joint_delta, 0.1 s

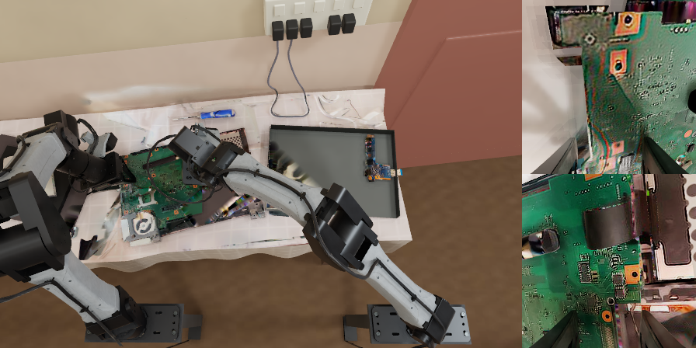R joints 56 147 128 -44 2 53, 346 185 31, 29 36 -89, 10 -93 -35, 39. L joints 20 111 71 -55 20 9, 324 369 28, 5 -34 -94, 20 -92 34, 40. Camera 12 7 889, 36 3 -93, 0 -100 -3

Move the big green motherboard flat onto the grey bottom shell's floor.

R502499494510493500501 L496497501504501498499
